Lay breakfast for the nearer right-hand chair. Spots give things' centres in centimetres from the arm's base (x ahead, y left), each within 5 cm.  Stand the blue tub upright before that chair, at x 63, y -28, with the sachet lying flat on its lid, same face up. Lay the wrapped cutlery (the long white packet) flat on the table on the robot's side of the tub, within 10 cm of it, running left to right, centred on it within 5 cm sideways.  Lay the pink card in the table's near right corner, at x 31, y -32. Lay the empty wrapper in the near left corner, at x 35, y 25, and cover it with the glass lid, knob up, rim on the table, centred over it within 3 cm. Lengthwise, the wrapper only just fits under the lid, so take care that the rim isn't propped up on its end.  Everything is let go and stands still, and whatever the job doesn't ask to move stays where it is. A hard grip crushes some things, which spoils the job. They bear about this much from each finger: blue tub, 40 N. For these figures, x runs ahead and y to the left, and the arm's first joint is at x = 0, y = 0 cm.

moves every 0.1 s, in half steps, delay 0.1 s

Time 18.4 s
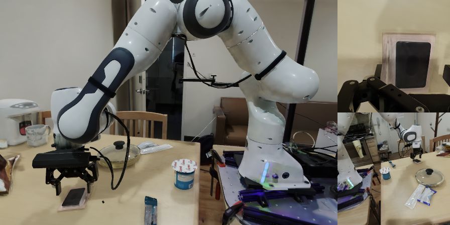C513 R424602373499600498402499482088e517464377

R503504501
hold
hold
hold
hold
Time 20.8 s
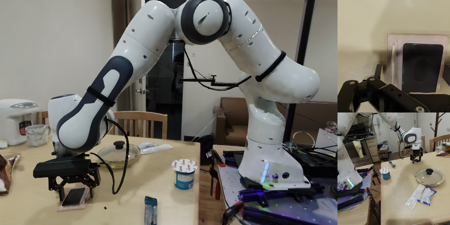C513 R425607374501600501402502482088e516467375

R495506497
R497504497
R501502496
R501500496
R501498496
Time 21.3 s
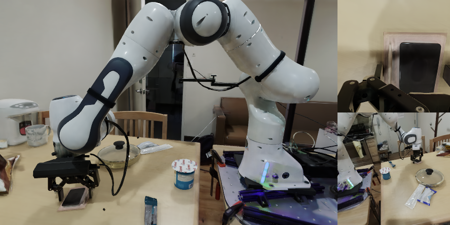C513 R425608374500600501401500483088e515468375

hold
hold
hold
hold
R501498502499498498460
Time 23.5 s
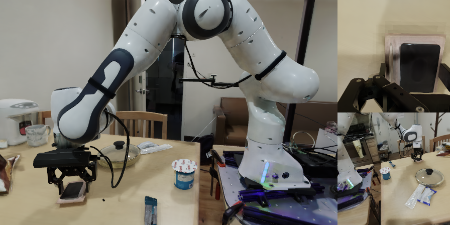C513 R424598378498600499402498479078e519462378

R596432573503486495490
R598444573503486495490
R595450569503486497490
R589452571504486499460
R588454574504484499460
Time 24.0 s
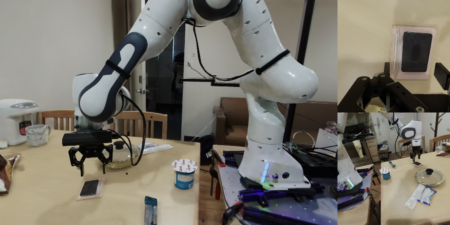C513 R437591390501600498404500472061e526451384

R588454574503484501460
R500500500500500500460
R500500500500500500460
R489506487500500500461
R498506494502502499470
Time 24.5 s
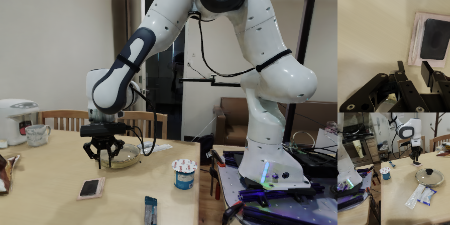C513 R442588395501600498406500467021e530447387

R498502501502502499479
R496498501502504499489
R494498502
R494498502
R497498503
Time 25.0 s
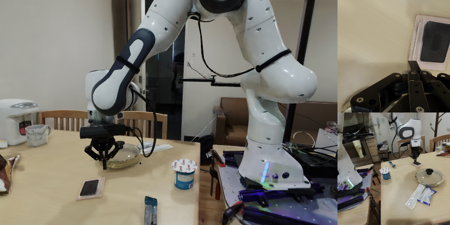C513 R442589395501600498406500467000e529447387

hold
hold
hold
hold
hold
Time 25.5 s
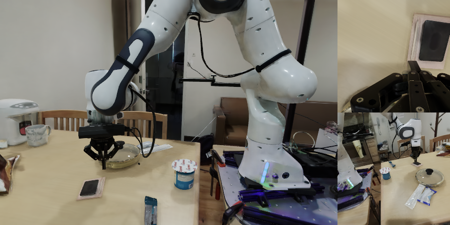C513 R441589395501600498405500469000e529447387

hold
hold
hold
hold
hold
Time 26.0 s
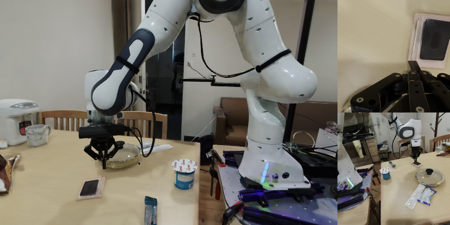C513 R442589396501600499405501469000e529447387

hold
hold
hold
hold
R486500490500504500540
R471500482502508499540
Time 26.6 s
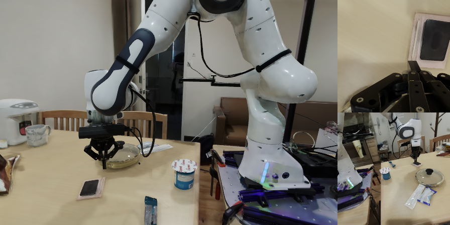C513 R441589396502600499405501469003e529448386

R455506473504510499540
R446516470504512499540
R449532473504512499540
R455546479504510499540
R469540489504508499540
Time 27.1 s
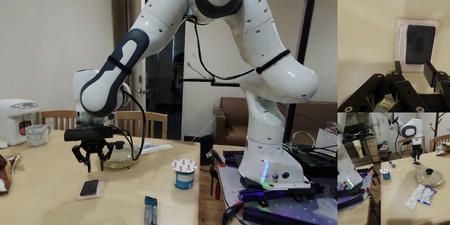C513 R434590390502600500403502476048e526452383

R478542497502504499540
R485538499500502500532
R489534499500502500522
R491532499498502501514
R491524499499502503505
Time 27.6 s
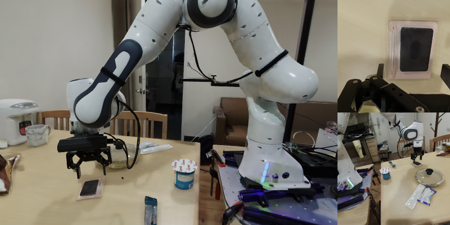C513 R432597390504600502403504477088e521457382

R491522499
R491520497
R491522497
R491524497
R489522497497502505500
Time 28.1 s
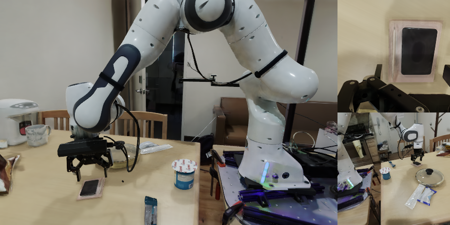C513 R433599390505600503403506477088e520459381

R488518496496502506500
R488514496496502506500
R487510494496502506500
R487508494496502506500
R488506496496502506500
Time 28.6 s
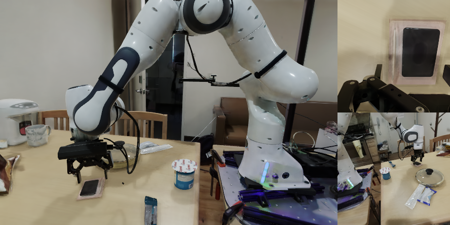C513 R433601390505600503403506477088e519460381

R490506495496502506500
R492508494496502506500
R494506496
R499504496
hold
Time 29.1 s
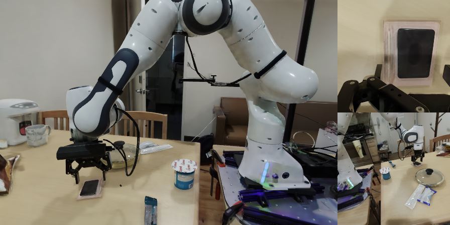C513 R431602389503600502402503479088e519461381

hold
hold
hold
R502498499
R502498499
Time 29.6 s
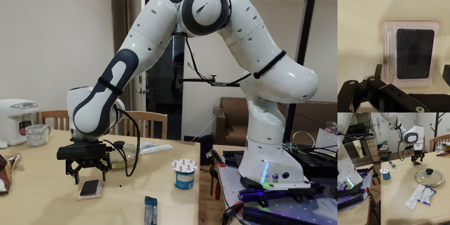C513 R431602389502600501402503478088e518461382

R502498499
R503498501
R503498501
R503498501
R503498501
R502498499
R504498499
R504498499
R504498499
R504498499
R504500499
R506502500498498501500
R506508498
R504512501
R503512501
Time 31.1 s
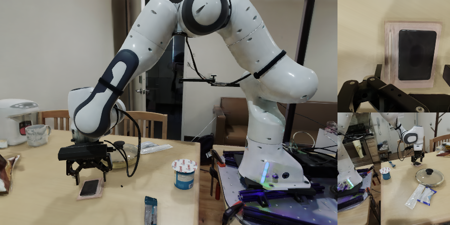C513 R432603389502600500403502477088e518461382

R501514502
R498518501
R496516501
R494518502
R494522502
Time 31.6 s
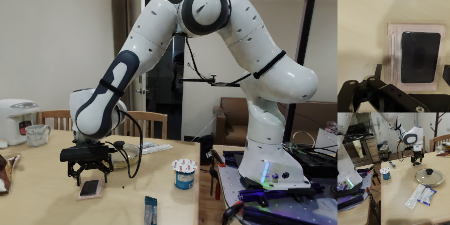C513 R433604389502600500403502477088e518461382

R492522503
R493522504
R493520504
R492518503
R492516503
R491514503
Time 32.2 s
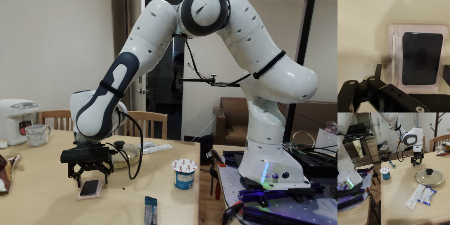C513 R433605389502600500403502477088e518462382

R491514503
R491510503
R490506501
R491502499
R493500498
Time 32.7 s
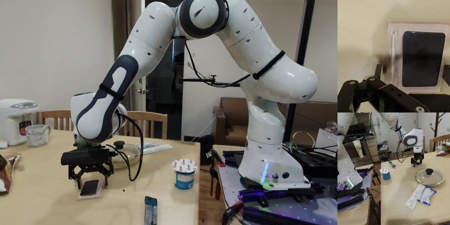C513 R432607390502600500403502477088e517463382

R497498499
hold
hold
hold
hold
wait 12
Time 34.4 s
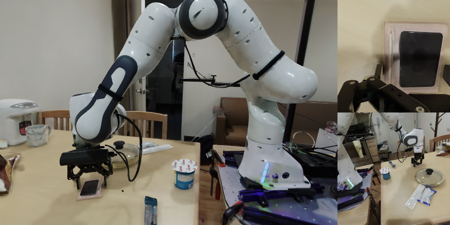C513 R432607389502600500403502477088e517463382

R500498500502500499460
R500498500502500499460
R500498500502500499460
R504498501501500497460
R503498501502500499460
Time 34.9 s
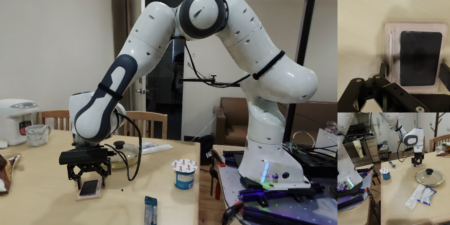C513 R432606389502600500403502477078e517463382

R500498500502500499460
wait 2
R500494500
R500488500
R500482500
R500476500
R501478502
R501484502
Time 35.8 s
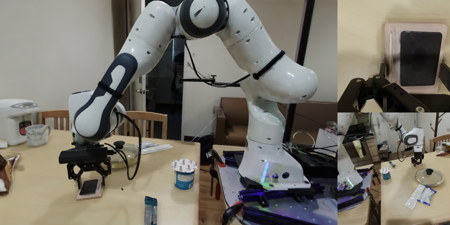C513 R432605389503600499403503477078e517462382

R503488503
R504492505
R504494505
R504494505
R504494505
R503494503
R504496501
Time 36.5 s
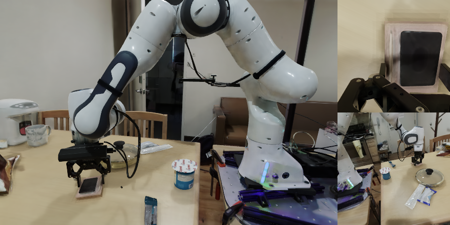C513 R431604389503600500403503477078e518461382

R504498501
R504500501
hold
hold
hold
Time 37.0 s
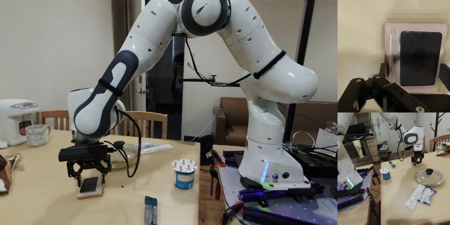C513 R432603389503600501403503477078e518461382

hold
hold
R501472504
R506444506
R526418527498492501490
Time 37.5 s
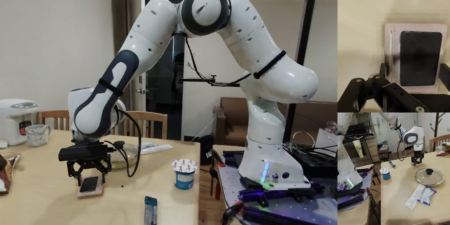C513 R432602390503600501403503477078e520459382

R547400545498486501490
R561410556497484499490
R570424559497482499490
R571444561496482499490
R571460561496480499490
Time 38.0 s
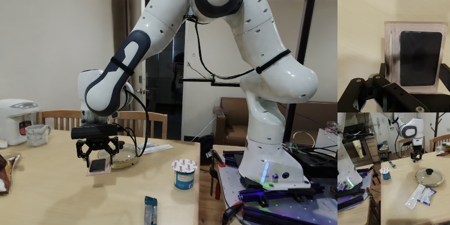C513 R440587399502600502404503471078e529448386

R570472565496480501490
R567480568496480501490
R560484566497480503490
R555486568497480505490
R553490571500480506490
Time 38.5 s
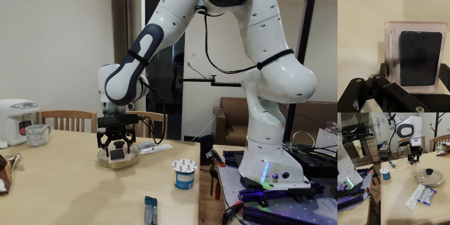C513 R454583412505600500407505463078e537441391

R550490568501482508490
R551492569501482508490
R551492571499480509490
R549492570498480507490
R548490575498480507490
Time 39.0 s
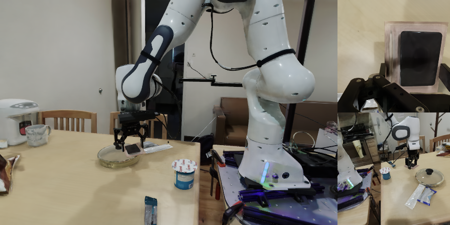C513 R466583424505600500411505455078e542437396

R549490576501480508490
R546490573501482508490
R548492575501482508490
R549494576501482508490
R544494576501482508490
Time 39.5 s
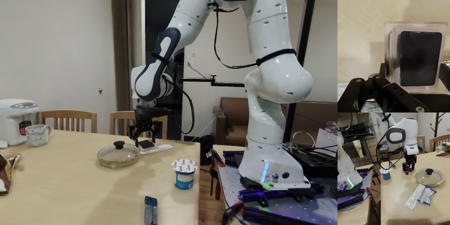C513 R478583436505600500415504448078e547435401

R545496578501480508490
R546498581501480508490
R543500578503482508490
R544500580503482508490
R544502582503482509490
